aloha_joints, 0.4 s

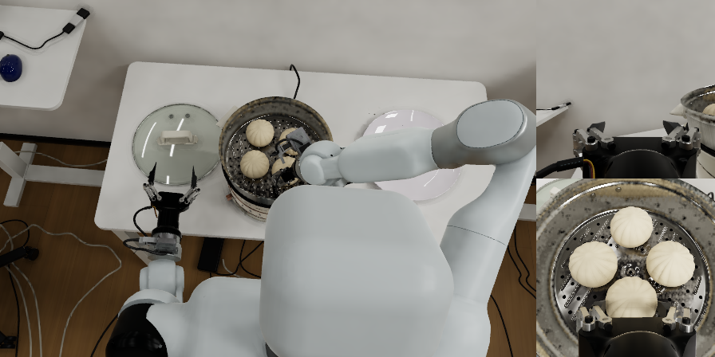R joints 48 71 -106 107 137 -13 31, 464 12 157, 33 24 -91, 59 -81 0, 76. L joints 98 -90 -41 -120 3 -7 6, 427 294 229, 100 5 -5, 4 -98 -19, 90. Camera -49 31 1309, 39 2 -92, 7 -100 0
[1.710, -1.577, -0.723, -2.099, 0.048, -0.119, 0.103, 1.00, 0.831, 1.241, -1.851, 1.863, 2.392, -0.227, 0.536, 0.84]

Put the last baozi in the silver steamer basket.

[1.710, -1.577, -0.723, -2.099, 0.048, -0.119, 0.103, 1.00, 0.830, 1.240, -1.850, 1.861, 2.391, -0.227, 0.537, 1.00]
